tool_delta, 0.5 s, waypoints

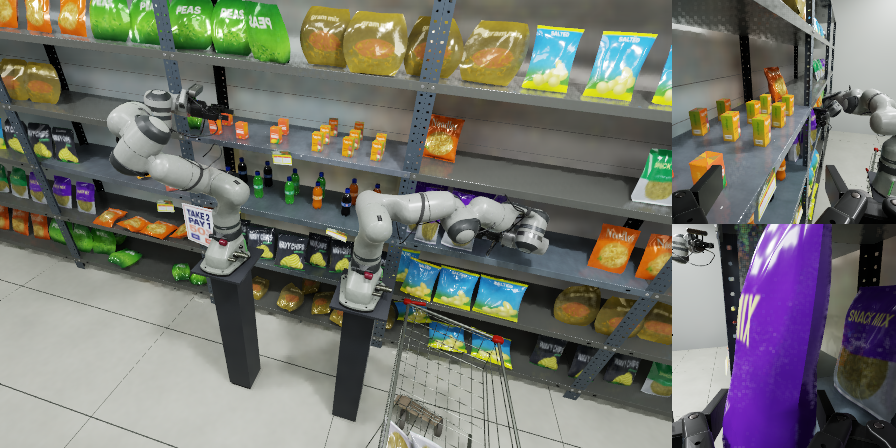R 677 889 1382, -83 6 55, 56 2 83, 73. L -437 485 1547, 99 13 2, 2 0 -100, 85. Camera 1415, 4 56 83, 100 -6 0

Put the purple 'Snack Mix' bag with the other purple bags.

R500499499500501500515 L499499500500500500501
